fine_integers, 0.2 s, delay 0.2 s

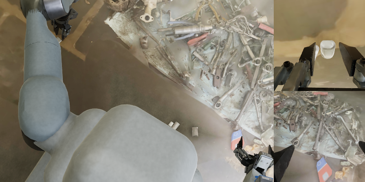R 305 -341 224, 79 19 -58, 23 -97 1, 101. L 302 556 25, -35 7 -94, -19 -98 0, 37. Camera 55 8 1467, 15 9 -99, 52 -85 0
30530,-34093,22418,-26831,-3217,-13893,10140,30192,55594,2536,-30446,2932,5562,3726

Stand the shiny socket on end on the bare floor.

30530,-34093,22418,-26831,-3217,-13893,10140,29646,55488,1442,-30464,2894,5538,3590
